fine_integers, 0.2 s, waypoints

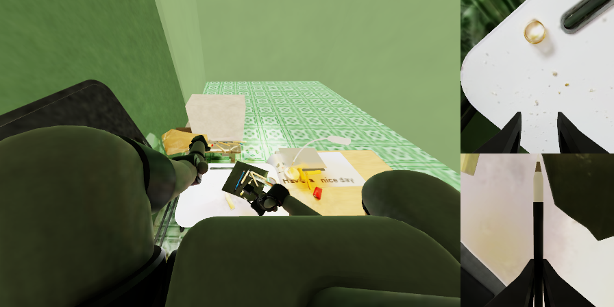R 327 -77 49, 17 18 -97, 72 -70 -1, 7. L 578 258 75, 1 0 -100, -60 -80 0, 31. Base. Camera 64 58 726, 69 0 -72, 0 -100 0
32706,-7709,4948,-27788,-11746,-3464,736,57804,25817,7516,-29775,9932,-79,3057,0,0,0

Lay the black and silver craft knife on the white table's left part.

32747,-7877,4884,-27809,-11727,-3459,0,57804,25816,7519,-29770,9925,-76,3066,0,0,3
